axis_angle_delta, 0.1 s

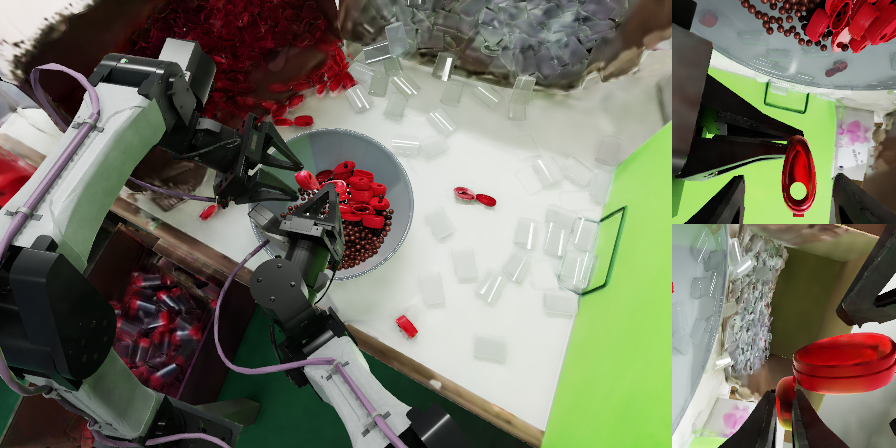R 387 96 188, 100 3 -6, 5 26 97, 7. L 379 148 215, 12 -82 -56, 95 26 -17, 45. Camera 153 1 752, 32 12 -94, 33 -94 -1

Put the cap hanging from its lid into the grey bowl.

right position: 0.0 0.0 0.0; gripper: 0.0
left position: 0.5 -0.9 -0.7; rotation: 0.04 -0.76 0.64 1.5; gripper: 3.4
